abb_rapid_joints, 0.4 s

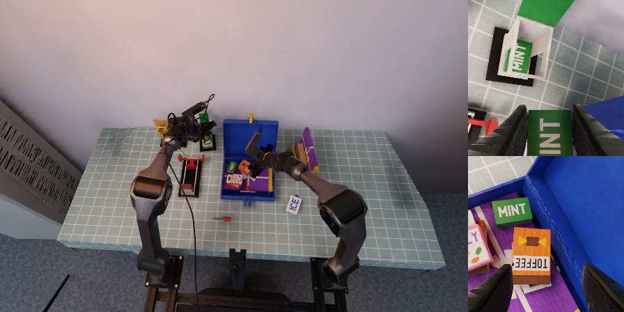R joints 31 106 -71 13 23 -42, 393 -27 126, 44 38 -82, 84 -49 22, 52. L joints -9 116 -98 -16 48 -24, 495 168 164, 43 -25 -87, 28 -88 39, 32. Camera -126 20 1053, 50 3 -86, 2 -100 -2
T_ROB_R: MoveAbsJ [30.9,106.2,-71.2,12.8,23.5,-41.9], vmax, fine, tool0;
T_ROB_R: g_MoveTo 52.0;
T_ROB_L: MoveAbsJ [-8.9,115.9,-97.7,-16.2,48.2,-24.4], vmax, fine, tool0;
T_ROB_L: g_MoveTo 31.7;

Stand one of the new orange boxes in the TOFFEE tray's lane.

T_ROB_R: MoveAbsJ [26.8,111.9,-80.2,24.3,37.2,-46.3], vmax, fine, tool0;
T_ROB_R: g_MoveTo 52.6;
T_ROB_L: MoveAbsJ [-13.2,122.6,-106.6,6.3,44.9,-30.7], vmax, fine, tool0;
T_ROB_L: g_MoveTo 27.0;
